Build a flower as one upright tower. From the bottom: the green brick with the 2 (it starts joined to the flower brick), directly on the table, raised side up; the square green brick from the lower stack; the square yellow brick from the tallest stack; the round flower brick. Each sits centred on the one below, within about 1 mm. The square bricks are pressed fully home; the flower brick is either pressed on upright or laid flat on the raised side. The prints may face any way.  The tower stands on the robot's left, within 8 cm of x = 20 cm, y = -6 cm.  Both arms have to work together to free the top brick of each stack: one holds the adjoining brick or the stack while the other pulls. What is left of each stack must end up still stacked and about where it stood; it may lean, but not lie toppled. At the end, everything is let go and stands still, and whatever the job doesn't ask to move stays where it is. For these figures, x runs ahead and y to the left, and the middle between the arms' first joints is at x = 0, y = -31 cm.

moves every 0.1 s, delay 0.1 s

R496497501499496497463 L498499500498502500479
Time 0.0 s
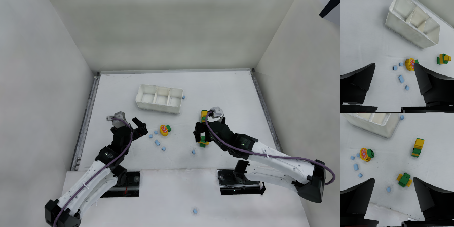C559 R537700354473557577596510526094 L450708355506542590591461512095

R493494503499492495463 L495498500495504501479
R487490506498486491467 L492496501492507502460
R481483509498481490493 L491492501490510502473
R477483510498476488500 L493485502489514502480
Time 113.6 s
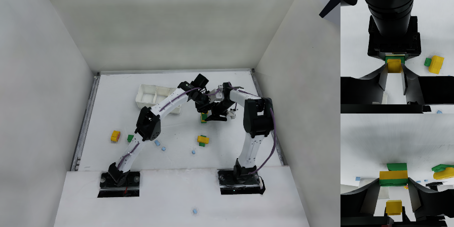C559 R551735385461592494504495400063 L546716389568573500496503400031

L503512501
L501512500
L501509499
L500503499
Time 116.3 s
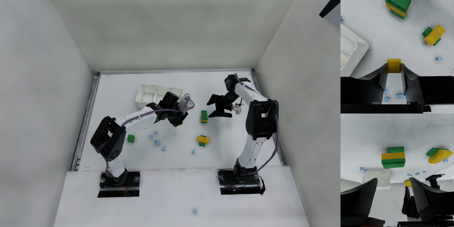C559 R554721385462592492502492400081 L505718371560575529544500410031

R500485500504498501500 L458497499503480501490
R500485501504498501500 L458497499503480501490
R500485501504498501500 L456499498503480501490
R500486502504498501500 L446503492502478502490
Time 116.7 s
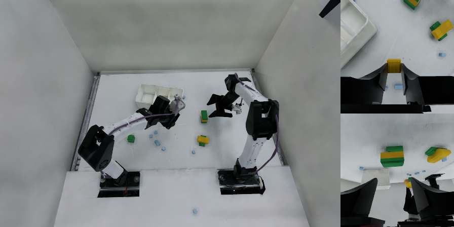C559 R554720385462592491502492400081 L494717368555574538557501418031

R500490502503499500500 L455501495502481501490
R501496501 L456500496503481501490
L454504494502480502490
R500502500 L445509489500478503490
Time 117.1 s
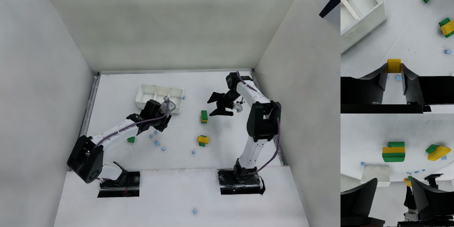C559 R554716386462592494504495400081 L484716365550573547568501426031

R500502501 L455506493501481503490
R500502501 L454505492500481503490
R500502501 L452510489499480504490
R500502501 L443515484498478504490
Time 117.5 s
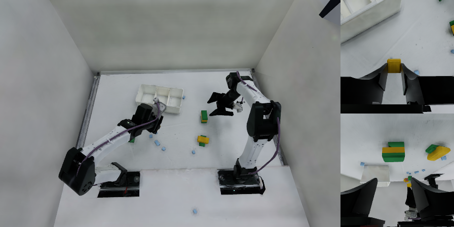C559 R554716385462592494504495400081 L472716362543571555578501438031

R500502500 L452513486498481504490
R500502500 L452512486498481504490
R500502500 L451514485497481504490
R500502500 L443518481496478504490
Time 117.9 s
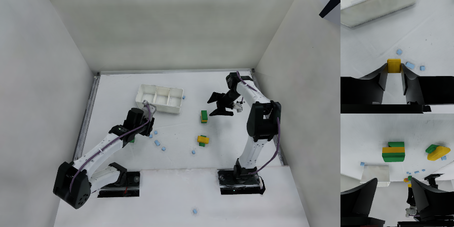C559 R554716385462592494504495400081 L463716359536571561585501448031

R500502500 L454516483496482505490
R500502500 L458515484496483504490
R500502500 L462517485496485505490
R500502500 L459520484495484504490
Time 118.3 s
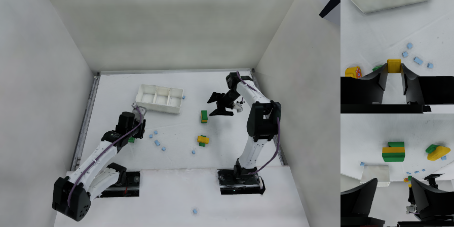C559 R554716385462592494504495400081 L451717356526571566593501462031

R500502500 L462518483496485504490
R500502500 L469516486496487504490
L474516486496489504490
L476516488496490504490
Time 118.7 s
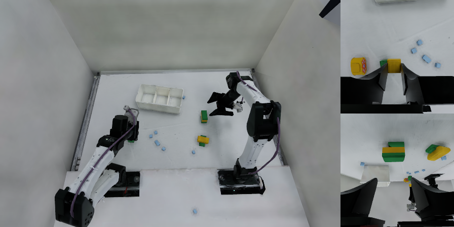C559 R554716385462592494504495400081 L444718353520571568596501471031

L477516488496490504490
L478515489496491504490
L479515489496491504490
L479515489496491504490
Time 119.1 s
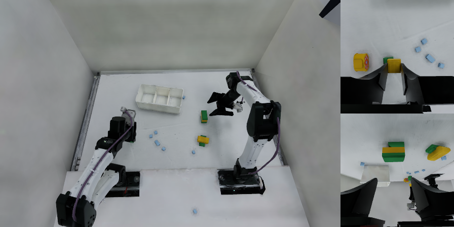C559 R554716385462592494504495400081 L441719352516571569597501476031

L480515489496492504490
L484514490496493504490
L487514491496494504490
L489514491496495503490
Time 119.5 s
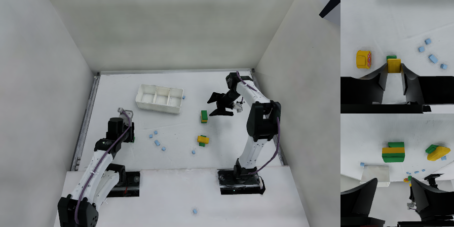C559 R554717385462592494504495400081 L439719351514571569598501479031

L489514491496496504490
L489513491496496504490
L490511493497496503490
L492506496498497502490
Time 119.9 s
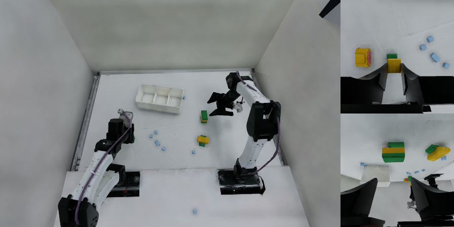C559 R554717385462592494504495400081 L438721350512573567598502480031

L495503498
hold
hold
hold
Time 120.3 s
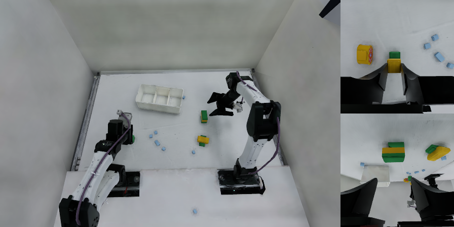C559 R554717385462592494504495400081 L436723349509574567599503483031

hold
L502500503
L502500505499500500490
L502500508
L502498511
L503495514
L504491517503500500490
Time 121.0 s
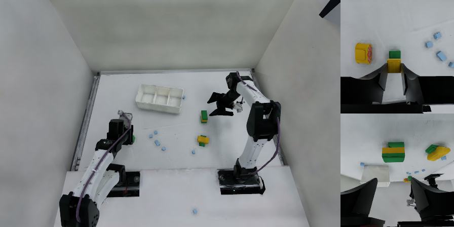C559 R554717385462592494504495400081 L436725348508577563598503483031

L504490517505500499490
L503490516506500499490
L504489515507500499490
L503493512505501499490
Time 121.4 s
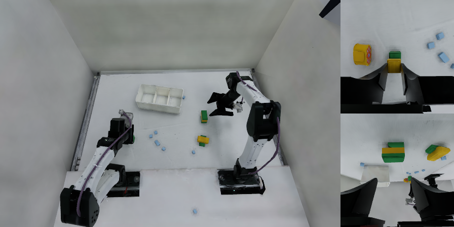C559 R554717385462592494504495400081 L436726349508578562599504483031

L503493511505501499490
L503493510504500499490
L503493509504501499490
L503494508504501499490
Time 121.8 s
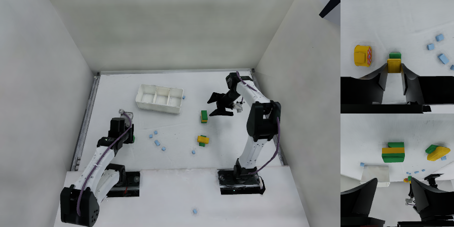C559 R554717385462592494504495400081 L436726350508578562599504483031

L504494508504501499490
L503494508504501499490
L503494507504501499490
L502495505
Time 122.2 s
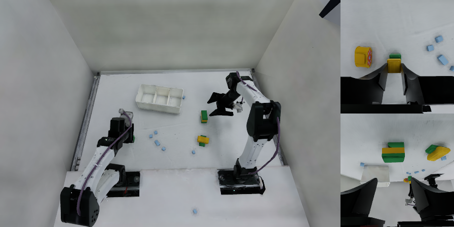C559 R554717385462592494504495400081 L436726351508577564599504484031

L502497503
L501498502
L501499501
hold
